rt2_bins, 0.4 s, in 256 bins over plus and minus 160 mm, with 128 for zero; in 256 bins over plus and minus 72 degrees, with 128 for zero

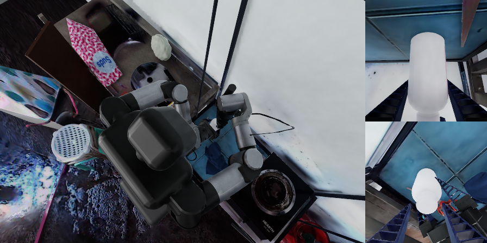R 403 -32 154, 0 0 -100, -70 -71 0, 59. L 401 -34 86, 76 -4 -65, 5 100 0, 68. Camera 37 -144 1196, 20 22 -95, 75 -66 0

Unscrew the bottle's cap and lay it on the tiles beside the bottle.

0 128 127 124 128 128 128 112 128 128 128 128 128 128 187
